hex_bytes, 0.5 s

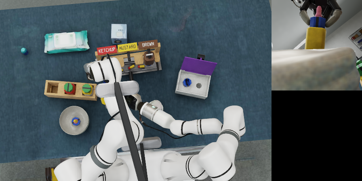R -112 1352 226, -79 -61 4, -39 55 74, 66, tips -21 85 131, -32 145 146, -32 81 87, -42 81 67, -56 83 54. L -109 1294 272, 43 74 -51, -33 66 68, 35, tips -3 93 121, 13 129 146, 18 80 84, 35 78 77, 50 82 63. Camera 1569, 0 98 19, 100 0 0

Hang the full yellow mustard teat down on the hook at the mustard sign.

7FF80580480080080057F8008008008008008008008008008008008008008008007FC7FD806800800800FFF800800800800800800800800800800800800800800800
